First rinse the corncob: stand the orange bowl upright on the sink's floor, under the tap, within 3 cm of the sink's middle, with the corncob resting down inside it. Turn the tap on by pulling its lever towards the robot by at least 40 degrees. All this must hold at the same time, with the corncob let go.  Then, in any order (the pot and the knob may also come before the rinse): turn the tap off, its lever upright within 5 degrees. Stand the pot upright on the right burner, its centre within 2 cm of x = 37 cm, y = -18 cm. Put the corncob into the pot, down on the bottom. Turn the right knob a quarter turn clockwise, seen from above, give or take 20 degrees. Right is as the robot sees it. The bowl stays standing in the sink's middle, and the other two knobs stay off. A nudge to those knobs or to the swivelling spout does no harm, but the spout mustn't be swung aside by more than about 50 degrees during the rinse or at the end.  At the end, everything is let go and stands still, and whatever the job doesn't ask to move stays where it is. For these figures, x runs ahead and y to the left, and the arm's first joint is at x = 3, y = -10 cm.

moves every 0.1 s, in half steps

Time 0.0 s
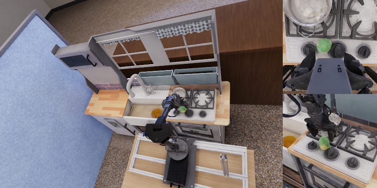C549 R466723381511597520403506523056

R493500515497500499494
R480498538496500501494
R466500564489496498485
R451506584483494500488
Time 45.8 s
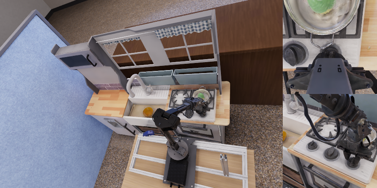C549 R491736373504599514404500528023

R498522501
R498512501499498498477
R497506499497498499477
R496508498497498502490
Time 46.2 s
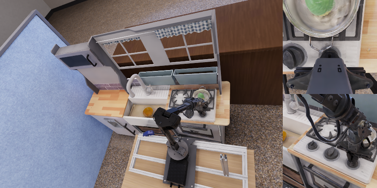C549 R491736374505599515404501528007

R496508498498498501493
R495508496497498502493
R496508498497498502493
R495508496
R495508496
R495508496
R495508496
R496508498
R498508497
R498508497
R495508496
R498508497498520504493
R496508498499542506493
R495508496501572512493
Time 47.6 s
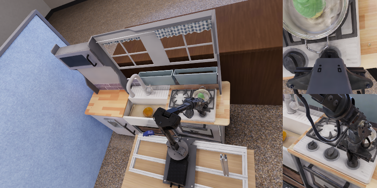C549 R491736373506599515409499542007

R496506498501596516493
R495506496502606518493
R493508497502606518493
R493506497502604518493
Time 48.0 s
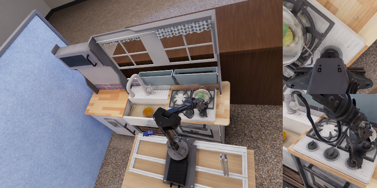C549 R492736372506599515474487596008

R493506497502602518493
R493506497500580514493
R494504499500556510493
R493504500499528506493
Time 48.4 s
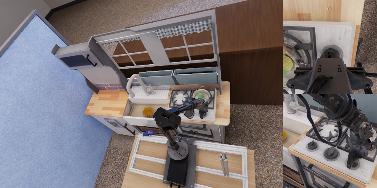C549 R492737370506599514528485595008

R493506500498506504493
R494506499
R493504500
R493504500
R493506500
R493506500
R494504499
R494498499498500501514
R494492499498500501512
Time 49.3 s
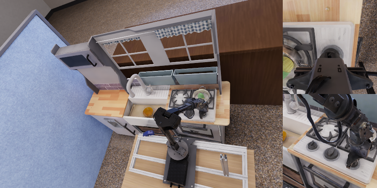C549 R492737370506599514529485594010

R493490497498498501509
R496488498
R495474496
R495460496
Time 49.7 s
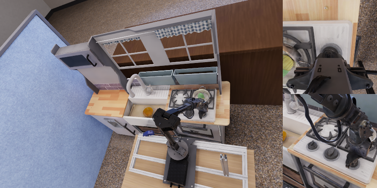C549 R491735370505599513530486594019

R492440496
R487428495
R470436501503500498507
R454448507502498496507
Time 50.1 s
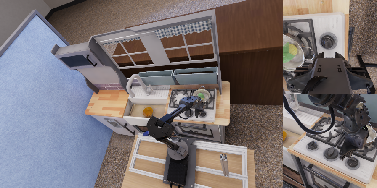C549 R486724368503599513533486593023

R429464510501494497513
R413470514501494497510
R416476512501492497512
R424480509499490498508
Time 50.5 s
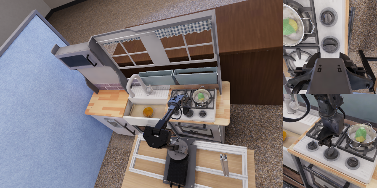C549 R474719372504599515534484593038

R447486505499492498507
R463488503501494497500
R480492499
R491494497
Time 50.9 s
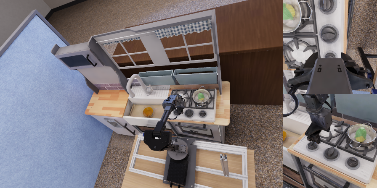C549 R466718373504599516532484593044

R498496497
R498496497
R498494497
R498496497
hold
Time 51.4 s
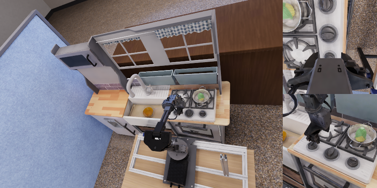C549 R465718373505599515531484594044

hold
hold
hold
hold
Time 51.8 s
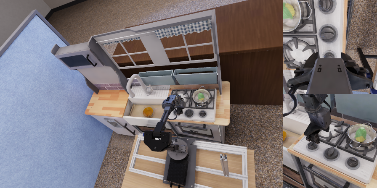C549 R465717373505599515531484594044

hold
hold
hold
hold
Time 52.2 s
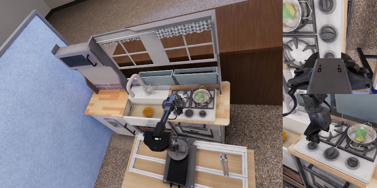C549 R465717373505599515531484594044

hold
hold
hold
hold
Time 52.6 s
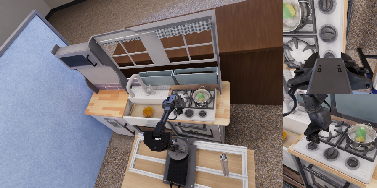C549 R465717373505599515531484594044

done
